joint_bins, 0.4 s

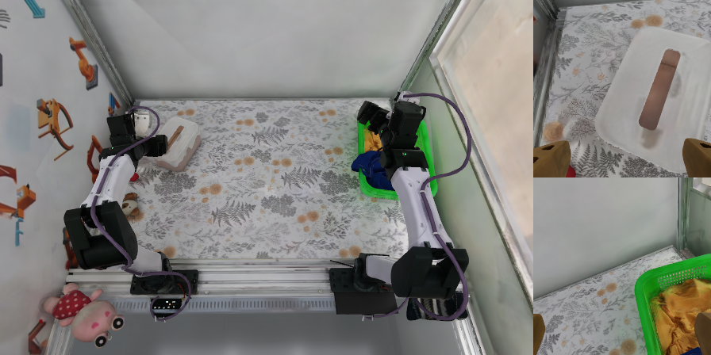R joints -4 70 65 -15 5 18, 404 -346 317, 92 -15 -36, -26 -93 -26, 93. L joints 11 84 62 -21 5 11, 415 372 176, 72 5 -69, 0 -100 -6, 71. Camera -164 -1 952, 49 -1 -87, -1 -100 1

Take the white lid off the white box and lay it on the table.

128 128 128 128 128 128 255 136 184 211 60 137 163 193
